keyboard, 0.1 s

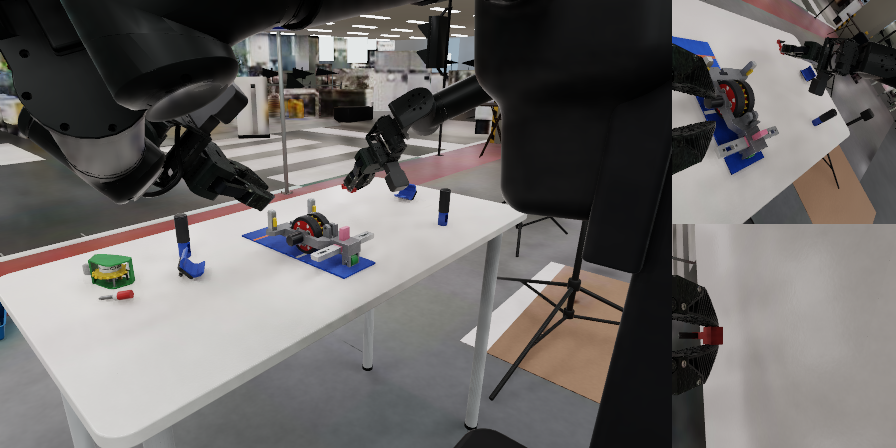R 51 347 1291, -34 72 61, -85 3 -52, 17. L -122 212 751, 51 48 71, 53 47 -70, 23. Camera 403, 0 34 94, 100 0 0

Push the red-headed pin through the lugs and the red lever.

R> d1 r7 s12 k2 l2 x17 L> a7 f4 s2 k2 j2
